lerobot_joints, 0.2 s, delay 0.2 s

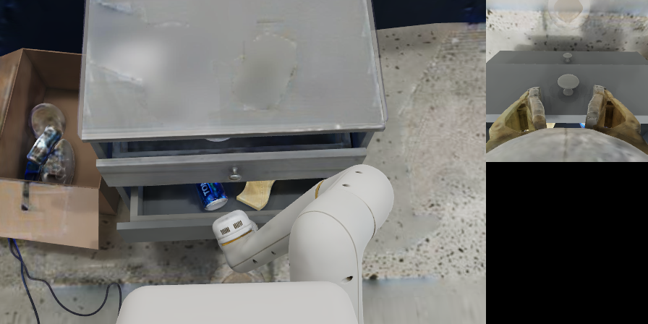R joints 4 38 47 124 -81 42 -67, 470 -37 -394, 31 -2 -95, 4 100 0, 67. Camera 64 -11 1083, 37 -4 -93, -10 -100 0
{"j1.pos": 4.0, "j2.pos": 38.5, "j3.pos": 46.8, "j4.pos": 124.3, "j5.pos": -80.7, "j6.pos": 41.8, "j7.pos": -66.9, "grip.pos": 38}

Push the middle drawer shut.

{"j1.pos": 5.8, "j2.pos": 39.8, "j3.pos": 42.1, "j4.pos": 119.1, "j5.pos": -80.2, "j6.pos": 40.2, "j7.pos": -70.9, "grip.pos": 37}
